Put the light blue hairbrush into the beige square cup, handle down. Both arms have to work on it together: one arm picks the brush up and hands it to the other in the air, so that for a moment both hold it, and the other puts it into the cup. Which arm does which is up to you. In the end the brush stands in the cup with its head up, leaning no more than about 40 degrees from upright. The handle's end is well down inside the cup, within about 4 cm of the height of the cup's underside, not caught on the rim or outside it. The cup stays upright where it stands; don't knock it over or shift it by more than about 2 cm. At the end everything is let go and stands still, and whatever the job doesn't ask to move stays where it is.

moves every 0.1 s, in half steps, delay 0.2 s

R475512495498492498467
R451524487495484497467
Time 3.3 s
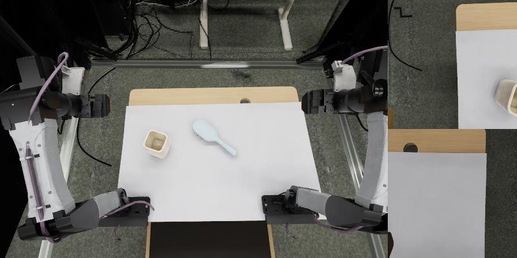C568 R596649330499590544600499503094 L420646329501588547600500498094

R431530481495478497485
R427522480499478496500
R427518480501478496500
R453508487503488495500
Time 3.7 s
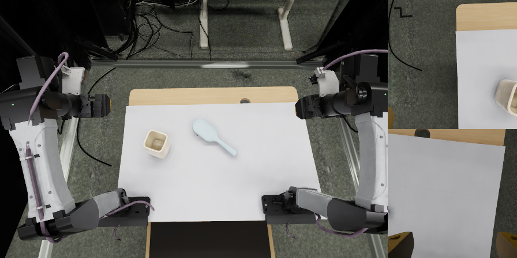C568 R587655328494592538599500515062 L420646329501588547600500498094

R455512486501490496500
R446516486501488496500
R431522483499482496500
R453512489502490498500
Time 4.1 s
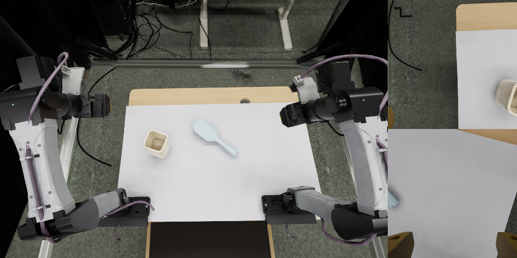C568 R577660325492594534596498528062 L420646329501588547600500498094

R453512489502490498500
R445518488502488498500
R430526483500482498500
R451518489500490498500
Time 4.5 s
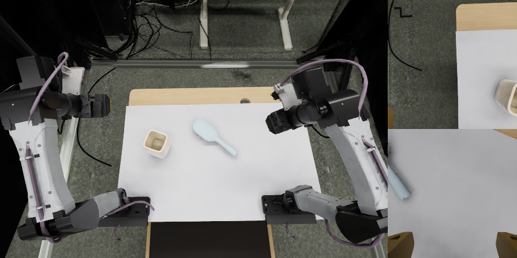C568 R567664322490595530592497539062 L420646329501588547600500498094

R451522491498490498500
R444530493497486496500
R431538489495482497500
R452528493495488497500
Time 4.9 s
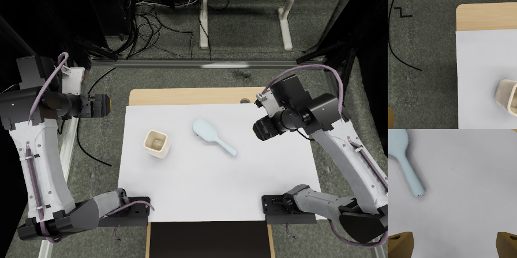C568 R557668319487595527587497550062 L420646329501588547600500498094

R452528493497488496500
R444534493497486496500
R430544487495480497500
R452534493495488497500
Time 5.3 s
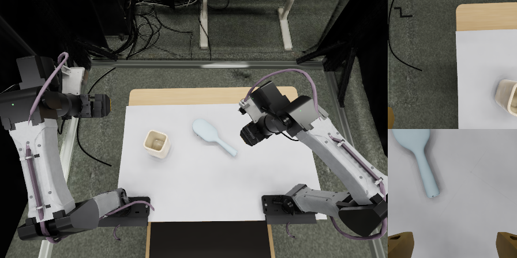C568 R547674317486597522580498560062 L420646329501588547600500498094

R456536494496488499500
R456538496498486498500
R454544493496484499500
R460540492493484497500
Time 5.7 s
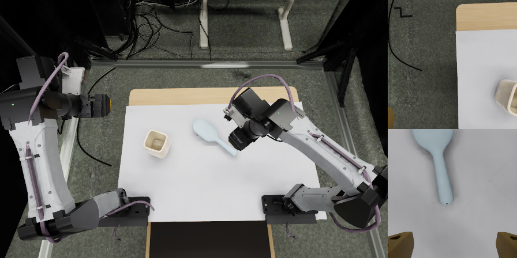C568 R539680316486597518574498568062 L420646329501588547600500498094

R466530492496486499500
R473524495498488500500
R479522496498490502500
R483520497498490500500
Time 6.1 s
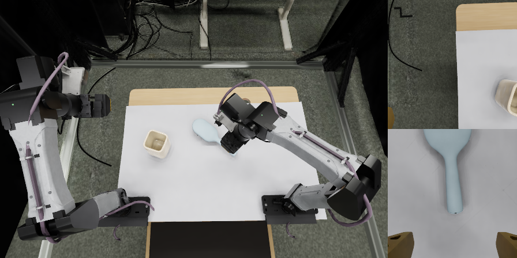C568 R533687315488598515569498573062 L420646329501588547600500498094

R483520497496490501500
R483518497496490503500
R483518495496490503500
R483518495496492503500
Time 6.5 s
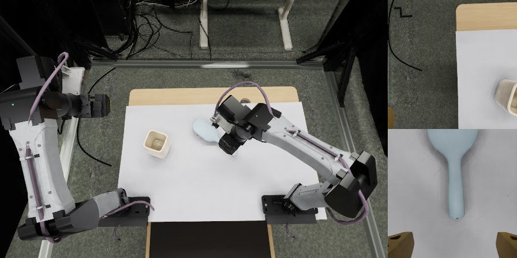C568 R532690315488598514566497575062 L420646329501588547600500498094

R485512495496494503500
R487508494498494502500
R487502496
R489502496
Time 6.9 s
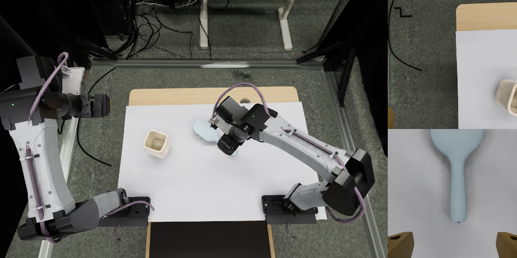C568 R531692315488599512564498577062 L420646329501588547600500498094

R489502496
R489502496
R491502498
R493502497
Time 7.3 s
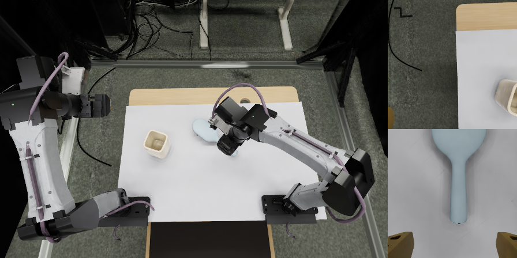C568 R531692315488598512563498577062 L420646329501588547600500498094

R498500498
hold
hold
hold
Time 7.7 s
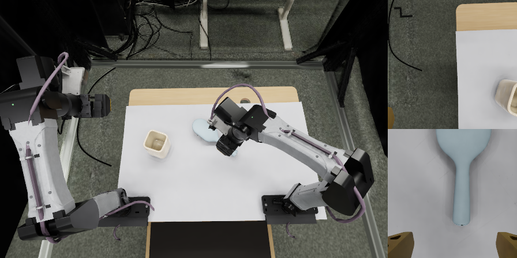C568 R530692314487598512563499578062 L420646329501588547600500498094

R500528508
R501556514
R505580513
R509586513495502497500
R509568513
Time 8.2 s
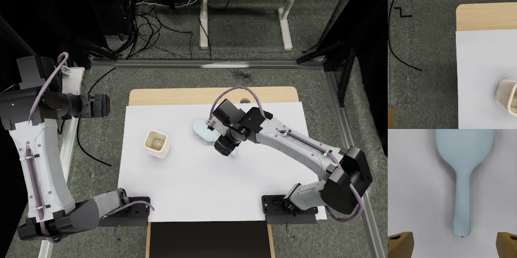C568 R528698316485598513562499579062 L420646329501588547600500498094

R509558513
R504550511
R504546511
R508542509
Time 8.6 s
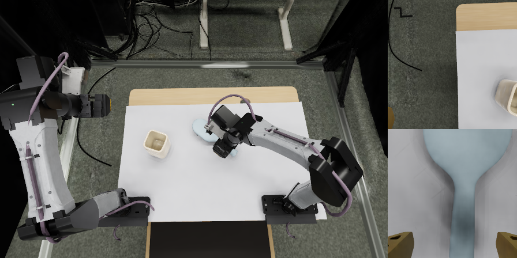C568 R528710317485598512561499579062 L420646329501588547600500498094

R508532509
R507526507
R505520507
R506518509
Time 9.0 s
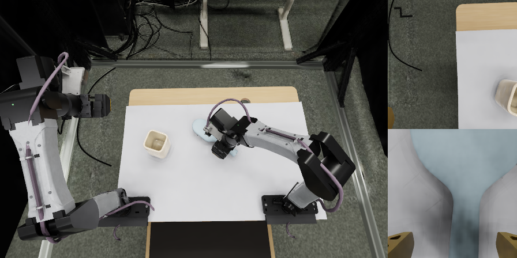C568 R527717318486598512561500579062 L420646329501588547600500498094

R506518509
R505520507
R507518507
R507512507
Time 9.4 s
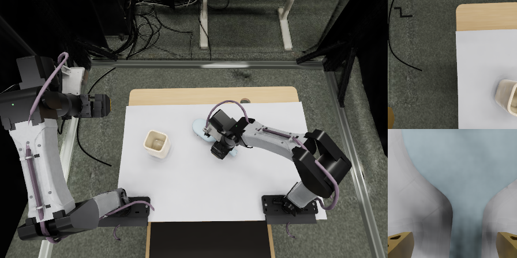C568 R527720319486598512561500579062 L420646329501588547600500498094

R507506507
R507502507
R507502507
R507502507
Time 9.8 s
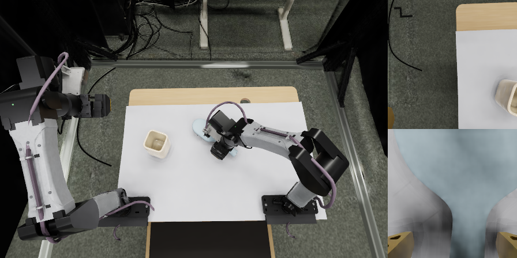C568 R527721319486598511561500579062 L420646329501588547600500498094

R507502505
R505502503
hold
hold
hold
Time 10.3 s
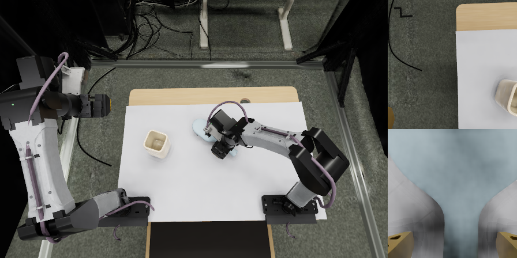C568 R528722319486598511562500578062 L420646329501588547600500498094

R500500500500500500460
R500500500500500500460
R500500500500500500460
R500500500500500500476
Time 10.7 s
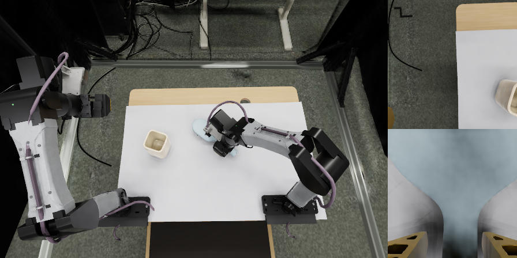C568 R528722319486598511562500578032 L420646329501588547600500498094

R500500500500500500477
R500500500500500500477
R500500500500500500477
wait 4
R498484500501496504490 L514500499505506495500
R498470500502492510490 L526502499509514492500
R492450502504482520490 L548500495517526484500
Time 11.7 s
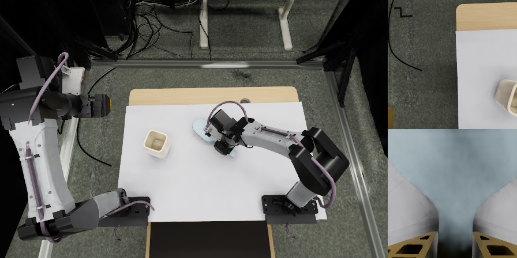C568 R528722319486598511562500578024 L420646329501588547600500498094

R488430502506474529490 L566494491525534481500
R479416506507468537490 L579490489528540476500
R474414505508464541490 L585490488528544474500
R472418501506462542490 L586492490526546475500
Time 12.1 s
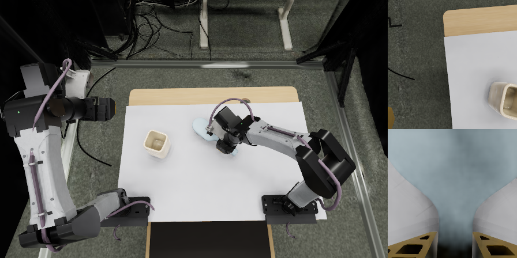C568 R528718320478597510557504582023 L425648329510584553599495488094

R469416500506460542490 L588492489528546474500
R464414501508460543490 L588492489528546474500
R456406506511460547490 L589492485527546472500
R452396513513460548490 L586490483527546472500
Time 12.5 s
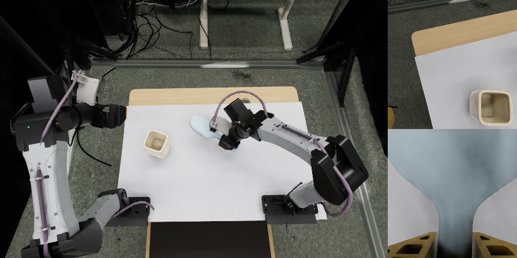C568 R527710321461592505542513590023 L436648329530575559594487468094

R449388518514460550490 L586490481525546473500
R447386520516460552490 L586490479525546473500
R447390518516460552490 L586490479525546473500
R448396516514460552490 L585490477525546473500
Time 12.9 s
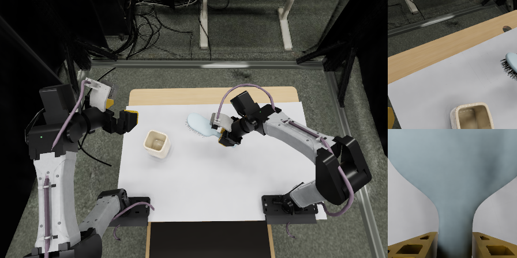C568 R523702322444583498524518595023 L448649329550562561584483448094

R450402514512460551490 L583490476523546473500
R452408513509460549490 L580492472523546471500
R451406511509460549490 L580492470521544471500
R452404513512460551490 L579494468519544472500
